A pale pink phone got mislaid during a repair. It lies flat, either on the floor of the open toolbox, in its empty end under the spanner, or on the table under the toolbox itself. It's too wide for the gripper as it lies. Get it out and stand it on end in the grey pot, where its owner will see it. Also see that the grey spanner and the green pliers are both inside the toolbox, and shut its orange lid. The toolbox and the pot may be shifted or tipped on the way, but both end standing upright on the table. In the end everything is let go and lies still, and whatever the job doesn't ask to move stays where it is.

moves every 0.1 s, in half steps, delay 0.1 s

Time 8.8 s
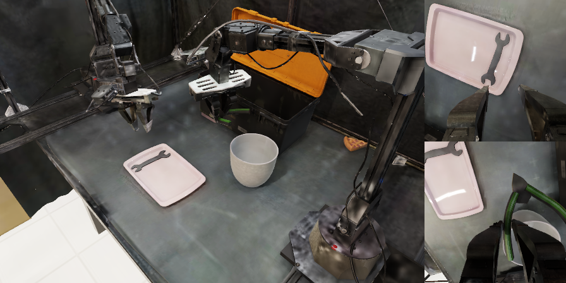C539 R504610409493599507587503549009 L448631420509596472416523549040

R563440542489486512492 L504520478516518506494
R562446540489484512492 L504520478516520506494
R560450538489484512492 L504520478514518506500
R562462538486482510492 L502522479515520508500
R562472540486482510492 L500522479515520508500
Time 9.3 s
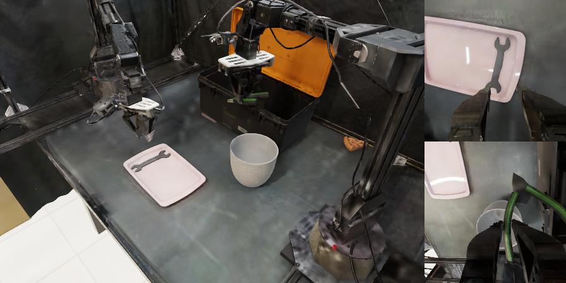C539 R521601418487599494579514560009 L450635415502599483424513564035

R560478538488484510492 L501520483515518508500
R538482530492490509492 L498514488510512505500
R528488525494492506492 L497512490507510504495
R522492523494490506492 L497512490506510505495
R523494522495490506492 L498512492506510505500
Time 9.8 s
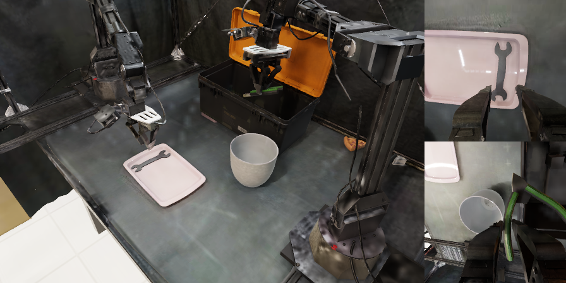C539 R532600423486598483572522566009 L451639412498599490431505572031

R521494521497492505492 L496510495506508505500
R516492518497494505492 L497508497506506505500
R511492515499496504492 L497506497505506503500
R508492512500496506492 L497504497505506503500
R506490513500496506492 L497502497503504503500
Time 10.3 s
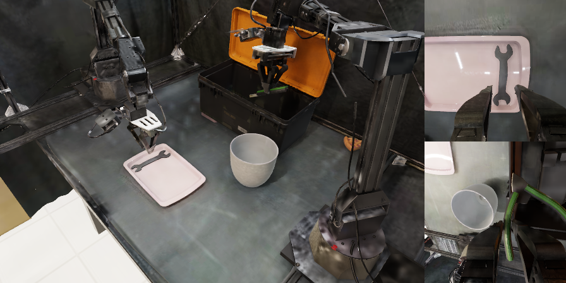C539 R537601426485597479570525567009 L452641410495600494434502575030

R508490512499496504492 L498504499503506503500
R506490513499496504492 L497504497503506503500
R502490512501496504492 L496502499
R498488509
R494488506504498505492 L496500501
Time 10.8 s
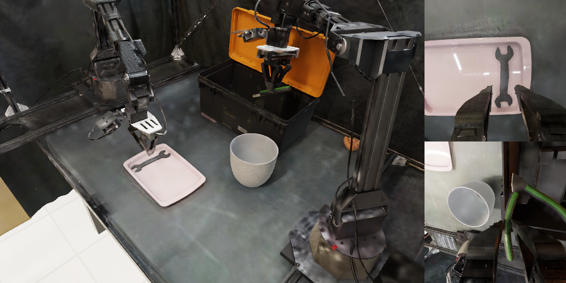C539 R539601427485596477568527568009 L452641410494600495436500577030

R494488506504498505492 L496500501
R493488504 L496500501
R493488504
R495490504
R499492502
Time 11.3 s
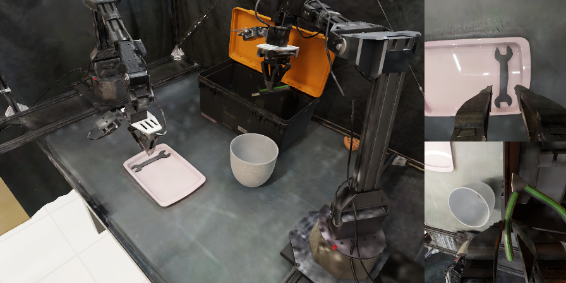C539 R538600428484596477567527569009 L451641410493600496436499577030

R498494501
hold
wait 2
R507524504 L500518500
R514550510 L499536498
R519570513 L498544499
